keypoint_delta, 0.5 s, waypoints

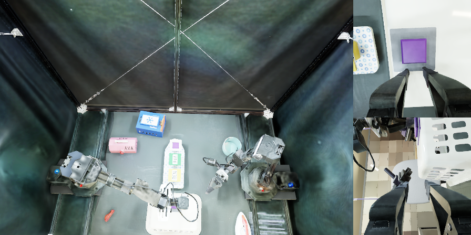R 180 1124 139, -75 0 -66, 1 100 -1, 21. L -16 1125 82, 24 97 -2, -5 -1 -100, 19. Camera 1255, 2 90 43, 100 -2 0

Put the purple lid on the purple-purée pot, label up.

R500500500500495500500504500 L512498500502499505501499496
